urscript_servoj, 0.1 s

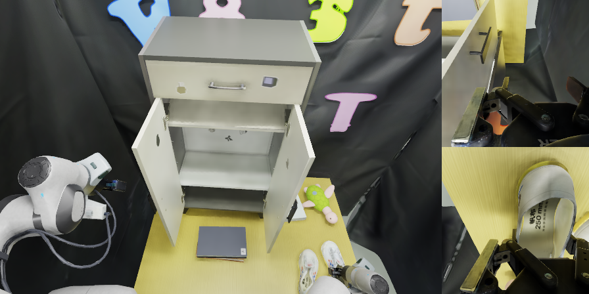R joints 54 -89 -139 -120 -122 157 6, 312 -633 45, 43 1 -90, 0 100 1, 69. L joints 4 -63 6 -159 2 125 8, 347 360 653, 48 0 -88, 0 100 0, 87. Camera -111 -54 1354, 69 4 -72, 6 -100 0
servoj([0.9354, -1.5476, -2.4222, -2.0975, -2.1207, 2.7472, 0.1107]) # right
rq_move(56) # right
servoj([0.0770, -1.1027, 0.1114, -2.7798, 0.0313, 2.1871, 0.1328]) # left
rq_move(2) # left

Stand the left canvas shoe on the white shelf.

servoj([0.9020, -1.3513, -2.2879, -2.3442, -2.0446, 2.5634, 0.2638]) # right
rq_move(170) # right
